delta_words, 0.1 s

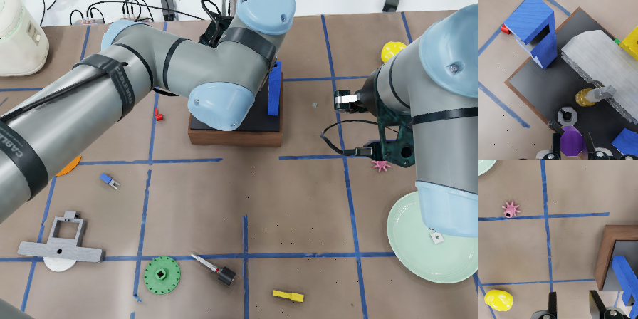R 183 512 332, 0 91 42, -100 0 -2, 33. L -35 627 431, -18 97 19, 75 0 67, 23. Camera 802, -5 91 42, 100 5 0

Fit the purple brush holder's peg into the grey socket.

R right 0 open 1 L left 3 down 4 away 3 tipaway 0 close 11
